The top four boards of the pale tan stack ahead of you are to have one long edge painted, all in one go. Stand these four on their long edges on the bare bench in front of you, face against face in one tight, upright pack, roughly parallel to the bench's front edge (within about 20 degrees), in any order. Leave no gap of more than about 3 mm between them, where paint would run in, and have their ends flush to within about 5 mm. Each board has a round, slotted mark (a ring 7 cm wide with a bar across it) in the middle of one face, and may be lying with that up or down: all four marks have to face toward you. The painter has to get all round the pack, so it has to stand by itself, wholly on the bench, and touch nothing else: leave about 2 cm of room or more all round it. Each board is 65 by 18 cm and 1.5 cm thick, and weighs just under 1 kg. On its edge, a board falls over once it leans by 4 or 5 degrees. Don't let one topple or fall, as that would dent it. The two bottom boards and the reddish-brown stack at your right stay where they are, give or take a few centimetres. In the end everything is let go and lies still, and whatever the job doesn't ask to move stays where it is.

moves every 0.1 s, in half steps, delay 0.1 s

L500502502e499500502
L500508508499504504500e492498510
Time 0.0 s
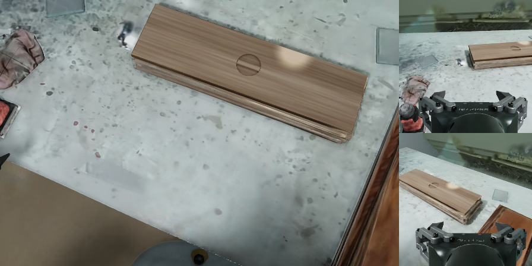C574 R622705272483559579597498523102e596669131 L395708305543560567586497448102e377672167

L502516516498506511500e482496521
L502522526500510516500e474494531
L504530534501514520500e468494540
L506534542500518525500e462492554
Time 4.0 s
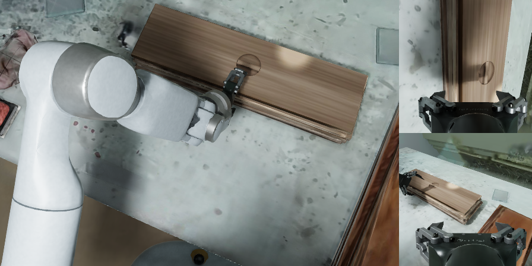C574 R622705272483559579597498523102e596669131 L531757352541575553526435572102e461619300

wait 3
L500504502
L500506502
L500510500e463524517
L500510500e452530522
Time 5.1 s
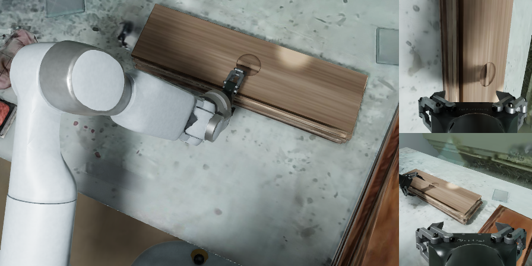C574 R622705272483559579597498523102e596669131 L532759353541574552527435571102e455624303

L499510504
L504510499
L500508502e467532510
L500510500e460538512
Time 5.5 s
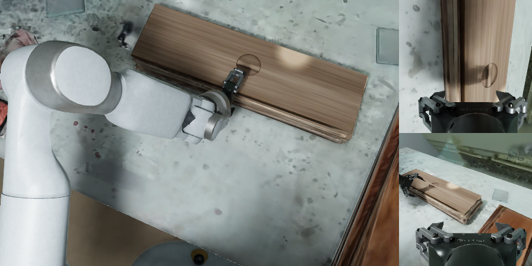C574 R622705272483559579597498523102e596669131 L532761354542575552527435571102e449629305

L499512502
L504508501
L502508501500500500495e477526506
L502510500500500500495e471532507
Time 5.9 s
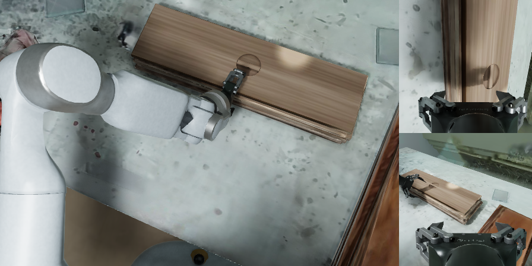C574 R622705272483559579597498523102e596669131 L532763354542575552527435571101e445634307

L498512500
L500508502
L501508504
L500510502e482524502
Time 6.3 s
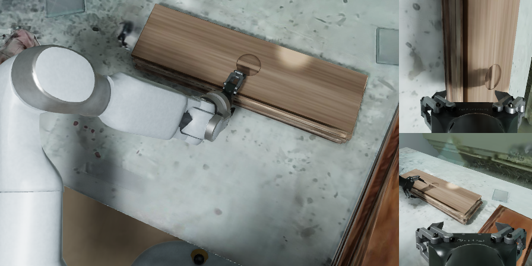C574 R622705272483559579597498523102e596669131 L532764355542575552527435571097e441638308

L500510500e478528503
L498510500
L500508502
L500510502
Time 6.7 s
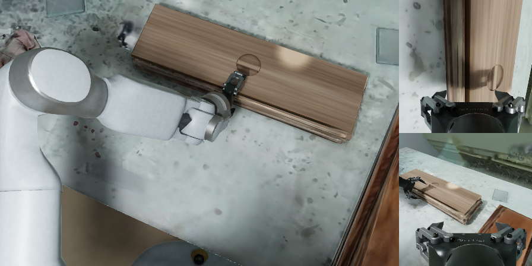C574 R622705272483559579597498523102e596669131 L532766355542575552527435571097e439642308

L500510502
L500510502
L500510502500502500495e492516502
L500510500500502500495e490518502
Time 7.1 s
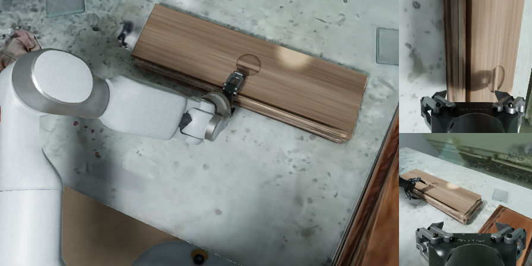C574 R622705272483559579597498523102e596669131 L532768356542574552527435571097e440643308

L499510502
L499508504
L499510502
L500512500
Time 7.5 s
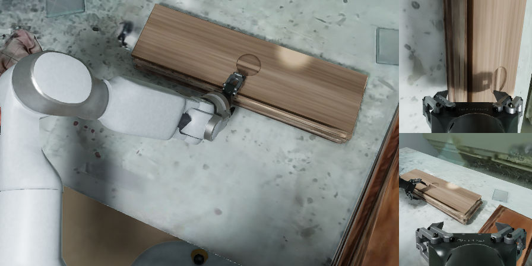C574 R622705272483559579597498523102e596669131 L532770356542574552527435571093e439645308

L502512500
L500510502
L500508502
L499510502
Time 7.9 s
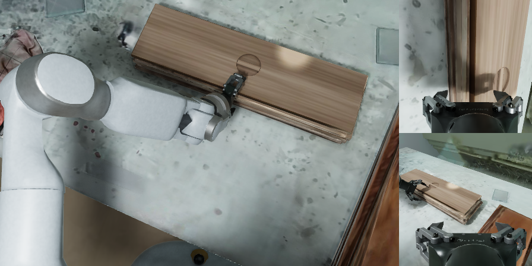C574 R622705272483559579597498523102e596669131 L532772356542574552527435571093e439647309

L500510500
L500510500
L500510500
L500510500
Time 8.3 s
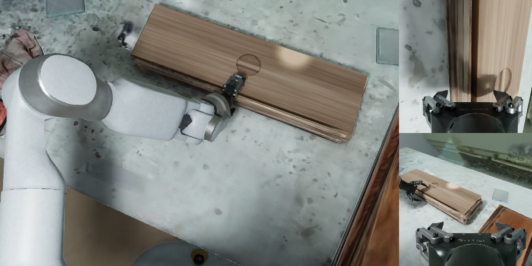C574 R622705272483559579597498523102e596669131 L533773357542574552527435571093e440648309

L500510498
L500508498
L500508500
L498512499
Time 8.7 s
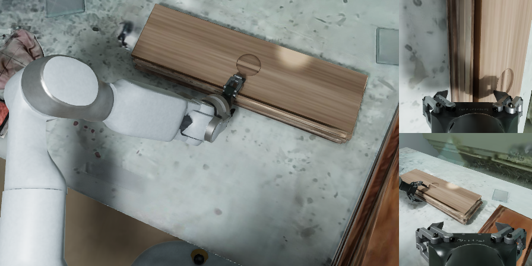C574 R622705272483559579597498523102e596669131 L533774357542574552527435571093e440649309

L500500500
L500500500500500500500
hold
hold
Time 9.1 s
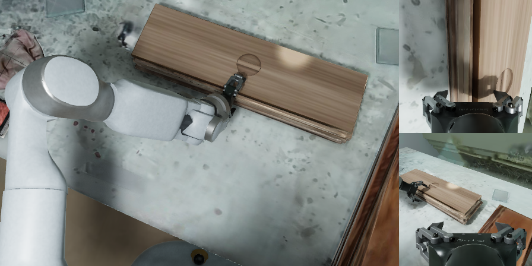C574 R622705272483559579597498523102e596669131 L533774357543574552527434570093e441650309

L496510491
L491518481
L490524476
L490524476
L486530468
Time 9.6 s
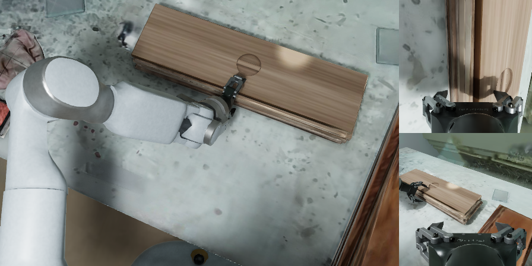C574 R622705272483559579597498523102e596669131 L533775357543572554526432569093e440651309

L484536461495500503500
L481544455493500504500
L481542455493502504500
L479544447491502504500
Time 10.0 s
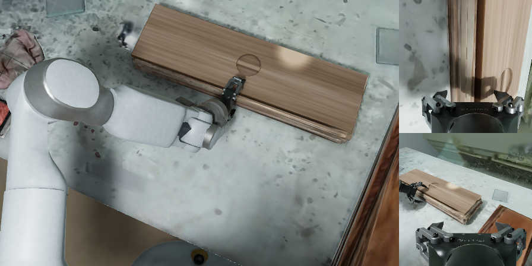C574 R622705272483559579597498523102e596669131 L533775357544570556525430567095e440652309

L475548438489502505500
L471552431489500507500
L470554427489500507495
L469552423487502507505e504506499
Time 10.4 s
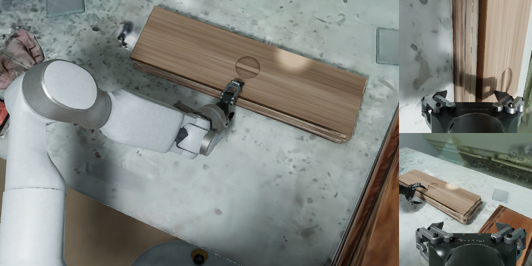C574 R622705272483559579597498523102e596669131 L532775354545568558524429566096e439653309

L467552420485502508500e504502501
L468552427483502508500
L468552427483502508500
L467550421485502508500
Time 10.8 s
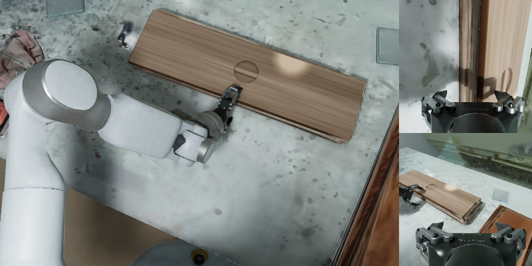C574 R622705272483559579597498523102e596669131 L531775351545568558524428566096e439653309

L468552425486502510500
L478532450486502510500
L484512469485502508500
L490496482487502507500e506462499
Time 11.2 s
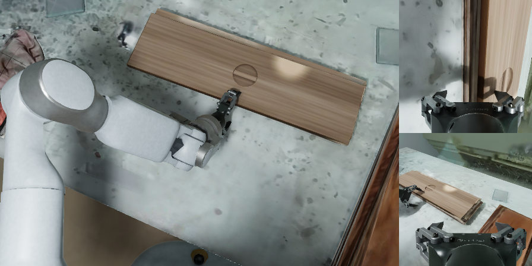C574 R622705272483559579597498523102e596669131 L529775347544570556525430567095e438651309

L497480497491500504500e506460499
L498486500
L500492502
hold
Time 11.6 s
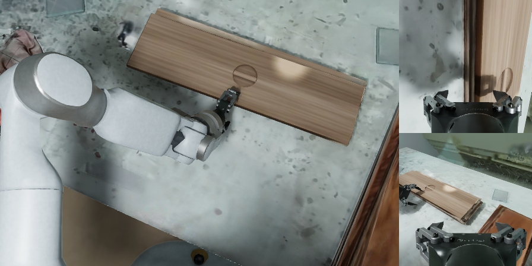C574 R622705272483559579597498523102e596669131 L528773346543574553527434570091e439646308

L500500498500500500514
hold
L500500500500500500496
L500500500500500500491
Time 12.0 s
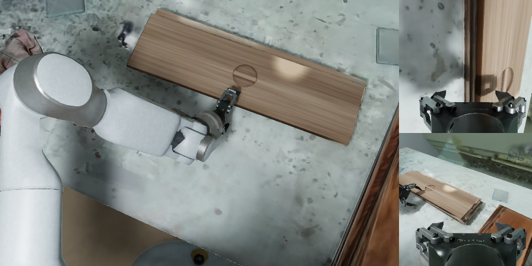C574 R622705272483559579597498523102e596669131 L528773346543574552527434570099e439646308

L500500500500500500492
hold
hold
hold
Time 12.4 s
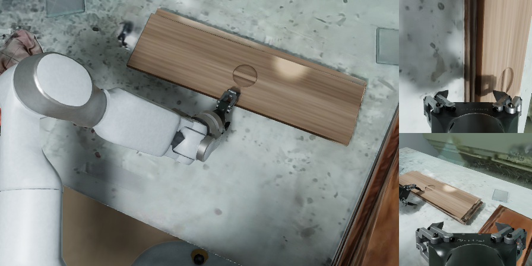C574 R622705272483559579597498523102e596669131 L528773346543574552527434570091e439646308

L503500505
L504498509
L507500513499500502500
L511500514
L508504506
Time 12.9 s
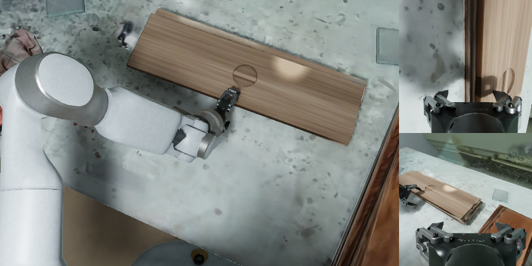C574 R622705272483559579597498523102e596669131 L529774347542575551528436571091e439646308

L499512494
L496520482
L493522479
L490528474
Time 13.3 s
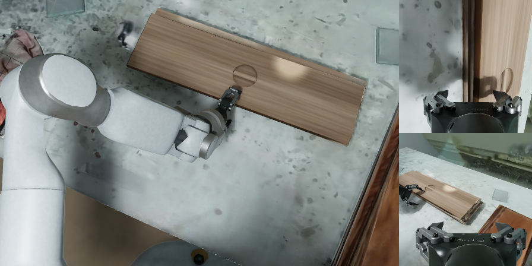C574 R622705272483559579597498523102e596669131 L530774348542573553527434570091e440647309

L488532466
L484538459495502503500
L483544453493502504500
L479546445491502504500
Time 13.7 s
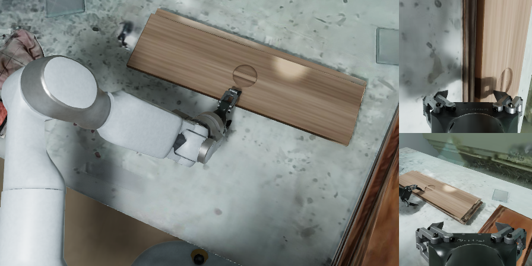C574 R622705272483559579597498523102e596669131 L530775348544571556526431568093e440649309

L475550438489502507500
L474550432489502507500
L471550429487502507507
L475538438485502508500
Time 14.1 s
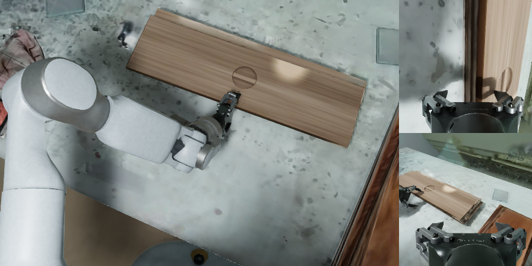C574 R622705272483559579597498523102e596669131 L529775346544569557525429566094e439650309

L478524452485502508500
L484508467487502507500
L492494483489500507500
L497488497493500504500
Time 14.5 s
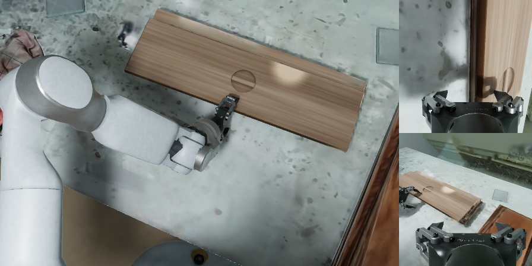C574 R622705272483559579597498523102e596669131 L528775342543573553527433570094e438648309

L501484506
L503488505
L503494503
hold
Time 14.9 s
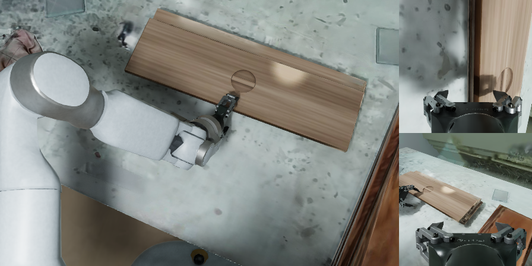C574 R622705272483559579597498523102e596669131 L527773342542575552528435571091e438645308

hold
L503498503502500500505
L506496509504500499500
L508494517508500498490
L511494520509502496491
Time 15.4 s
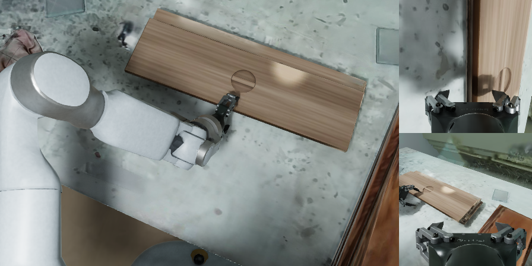C574 R622705272483559579597498523102e596669131 L528772344542574553527434570086e438645308

L511496522509502496486
L509496522510500498490
L509494522508500498486
L511494522507500496490
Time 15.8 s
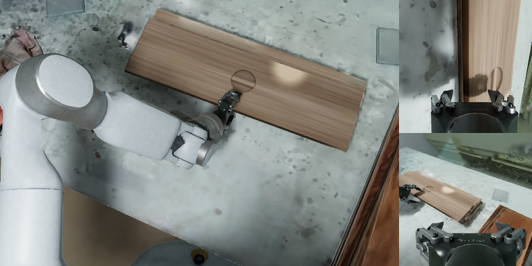C574 R622705272483559579597498523102e596669131 L530771348544569557526429565071e439647309

L509494520507500496490
L507498513506502499494
L503498505504502499487
L500498500502500500489
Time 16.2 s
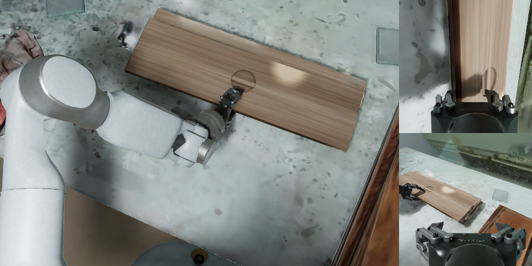C574 R622705272483559579597498523102e596669131 L532769351546566560525426562058e440648309

L500490498500500500477
L500480498500500500482
L500462502502500500475
L502452501502500500477
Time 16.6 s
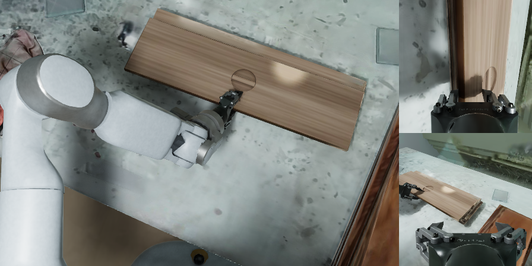C574 R622705272483559579597498523102e596669131 L531767350546566560525426562046e439646308

L506440507500500500471
L509436512500500500476
L511434520501500498474
L514434525501500498478
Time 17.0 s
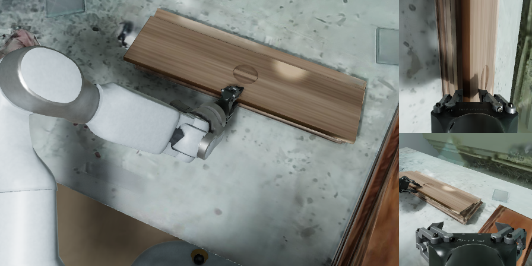C574 R622705272483559579597498523102e596669131 L531757351545566560525426562030e437638307

L516438531502500500479
L517440535502500500482
L517448539492500502479
L518454541483500506482
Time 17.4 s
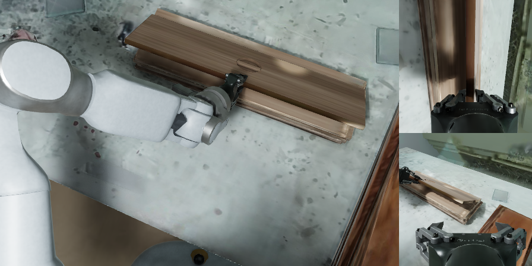C574 R622705272483559579597498523102e596669131 L534746357545567559526427564019e436630305

L518454543478500509482
L518454543474500510483
L518450541472500511490e519476491
L515446538472500511490e521486495
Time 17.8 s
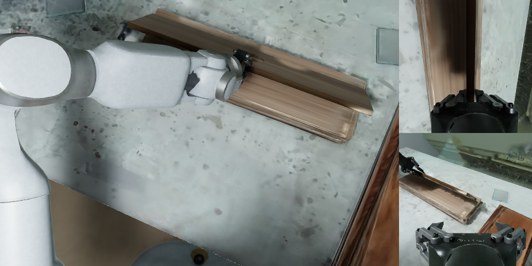C574 R622705272483559579597498523102e596669131 L536739363539581543531444577018e439621303

L504442524472498511490
L491438514472498511485
L473432500471500509487
L461422501475498506487e482484492
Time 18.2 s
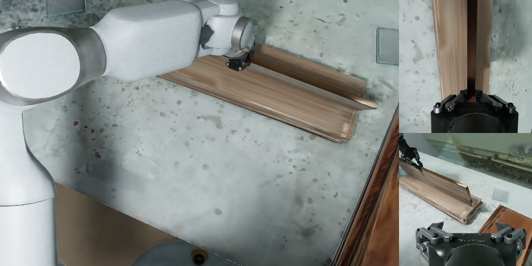C574 R622705272483559579597498523102e596669131 L534732361530593521537469588015e443617301

L465430508482498504487e477492497
L480444509486498501490
L497462507
L507474513
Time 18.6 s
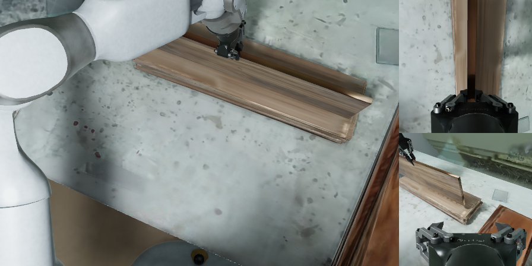C574 R622705272483559579597498523102e596669131 L527723359526596506537484591015e441616301

L509482512
L509484510
L509484510
L509484510
L506486509
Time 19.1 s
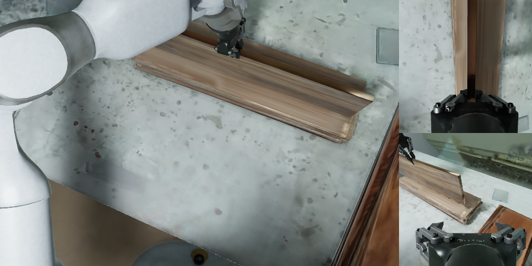C574 R622705272483559579597498523102e596669131 L527721360526596506537484592015e441615301

L503492505
hold
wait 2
L497498503500494500490
L493498504500488498490
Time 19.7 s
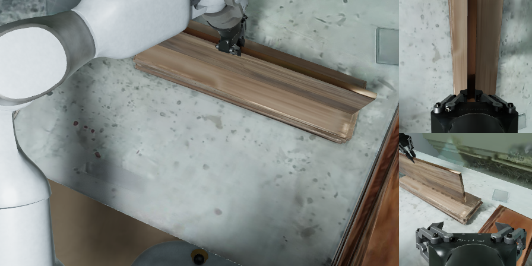C574 R622705272483559579597498523102e596669131 L528720361527596507536483592015e441615300

L486500503499478496490
L482502502497472497490
L478504501495468497490
L478502501497466495490e465506500
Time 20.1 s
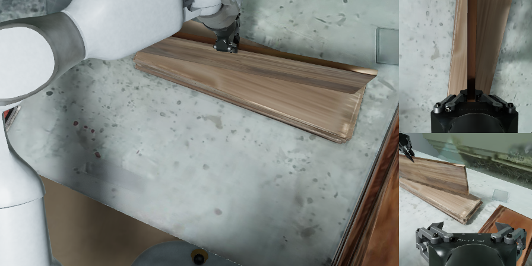C574 R622705272483559579597498523102e596669131 L525720363527595511519483597015e437615300

L476502502497464495490
L477502499497464495490
L479504499495464495490
L479506499495464495490e492484492
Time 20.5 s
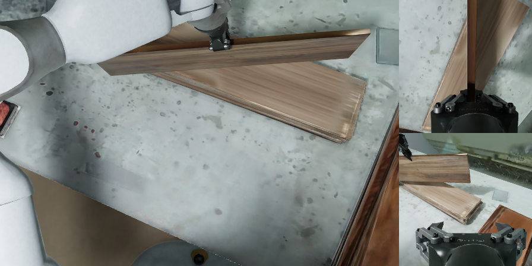C574 R622705272483559579597498523102e596669131 L520719365527595518491484598015e430616300

L478508501497464495490e497476488
L472504505498466499490
L472504503497464497490
L476504502497464495490
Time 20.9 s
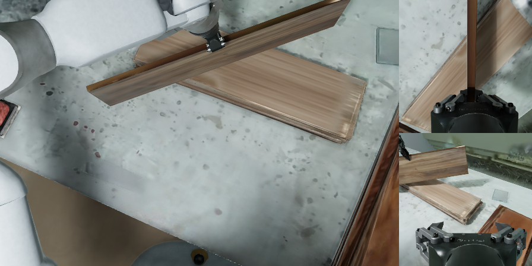C574 R622705272483559579597498523102e596669131 L515720367525594523464487592015e428613298

L479502499497466495490e507472486
L474502504497464497490e513468485
L471502509498464499490
L473504506497464497490
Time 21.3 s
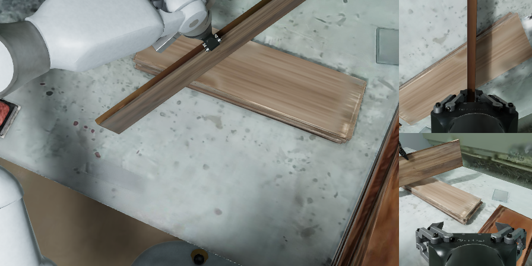C574 R622705272483559579597498523102e596669131 L510719368522594527439491579015e428609296

L477504506497464497490e519470485
L475502506497464497490e527464483
L473500508498464499490
L471502509497464497490
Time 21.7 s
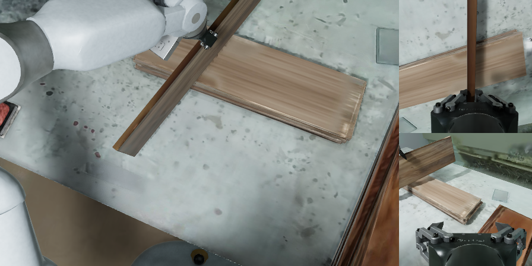C574 R622705272483559579597498523102e596669131 L506720369517594530420496560015e431605294

L473504508495464497490
L475502508495464497490
L474500510495464497490
L472498513497462497490
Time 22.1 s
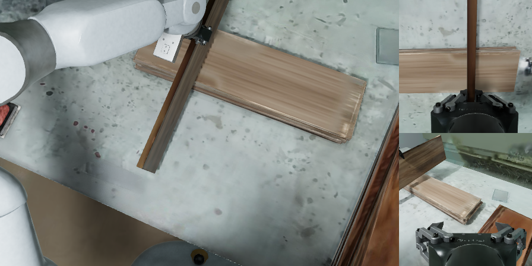C574 R622705272483559579597498523102e596669131 L501720370512595530407500536015e433604293

L473494515498462499490
L474492512498464499490
L477488514498464499490e495510505
L475488514496462499490e490514509
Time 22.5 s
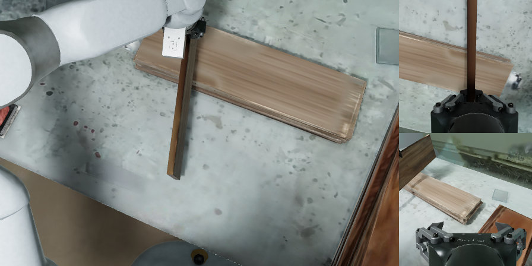C574 R622705272483559579597498523102e596669131 L495719372504595530400502509015e434603293

L478490511495462497490
L478492511497462497490
L476490512497462497490
L476492512496462499490
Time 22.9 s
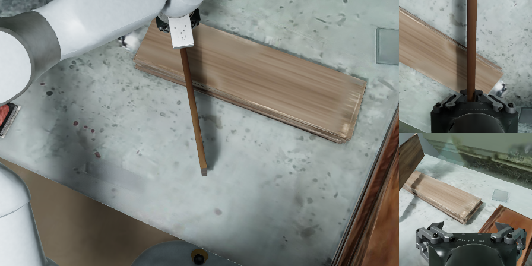C574 R622705272483559579597498523102e596669131 L490716373498596527402504480015e434605294

L476492512496464499490e496520511
L477492514498464499490e491524512
L476492512497462497490
L478492509498464499490
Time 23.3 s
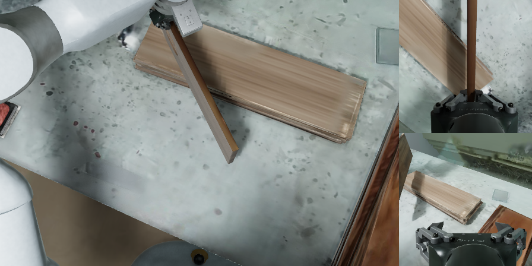C574 R622705272483559579597498523102e596669131 L485714375492597523412503454015e434608296

L487496507498478500490
L488496509498480500490
L485498508498474499490
L484496510500476500490
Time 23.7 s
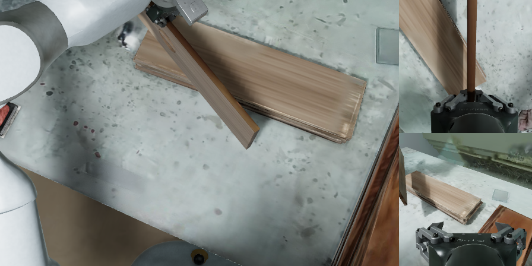C574 R622705272483559579597498523102e596669131 L482713376488598518422503437015e436609297

L484496510500480500490
L485498506498480500490e504512507
L483500506498478500490
L489500507498484500490
